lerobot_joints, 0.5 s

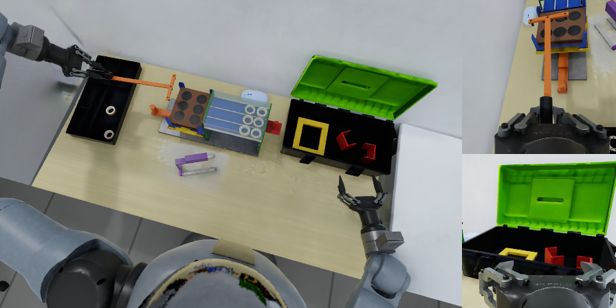R joints -93 76 59 117 18 -12 -35, 419 -331 117, 93 27 -26, 28 -96 0, 103. L joints 136 15 -102 -55 -36 -21 82, 508 526 223, 27 -49 -83, -96 -9 -26, 21. Camera 124 8 948, 30 8 -95, 25 -97 0
{"right_j1.pos": -93.2, "right_j2.pos": 76.1, "right_j3.pos": 58.8, "right_j4.pos": 116.8, "right_j5.pos": 18.3, "right_j6.pos": -11.9, "right_j7.pos": -34.7, "right_grip.pos": 100, "left_j1.pos": 135.6, "left_j2.pos": 15.1, "left_j3.pos": -101.8, "left_j4.pos": -55.1, "left_j5.pos": -36.3, "left_j6.pos": -21.4, "left_j7.pos": 82.3, "left_grip.pos": 21}

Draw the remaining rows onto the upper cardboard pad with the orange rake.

{"right_j1.pos": -93.2, "right_j2.pos": 76.1, "right_j3.pos": 58.8, "right_j4.pos": 116.8, "right_j5.pos": 18.3, "right_j6.pos": -11.9, "right_j7.pos": -34.7, "right_grip.pos": 100, "left_j1.pos": 135.6, "left_j2.pos": 15.4, "left_j3.pos": -101.0, "left_j4.pos": -63.6, "left_j5.pos": -35.1, "left_j6.pos": -19.0, "left_j7.pos": 79.1, "left_grip.pos": 0}
